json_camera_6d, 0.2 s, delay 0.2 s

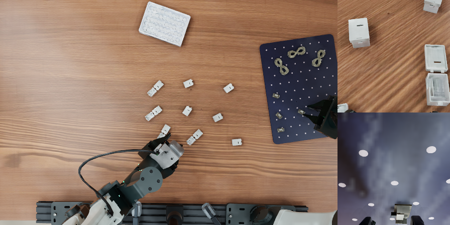R 405 -2 863, -37 -19 91, -41 91 2, 24. L 13 85 852, 58 -58 57, 71 70 -1, 34. Camera 894, -1 0 -100
{"right": {"position": [0.405, -0.002, 0.863], "rotation": [0.834, 0.368, 0.410, -0.412, 0.911, 0.020], "gripper": 0.024}, "left": {"position": [0.013, 0.085, 0.852], "rotation": [0.395, -0.409, -0.823, 0.710, 0.704, -0.009], "gripper": 0.034}}

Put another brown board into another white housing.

{"right": {"position": [0.401, 0.003, 0.871], "rotation": [0.827, 0.379, 0.416, -0.412, 0.911, -0.011], "gripper": 0.024}, "left": {"position": [0.013, 0.085, 0.852], "rotation": [0.395, -0.409, -0.823, 0.710, 0.704, -0.009], "gripper": 0.033}}
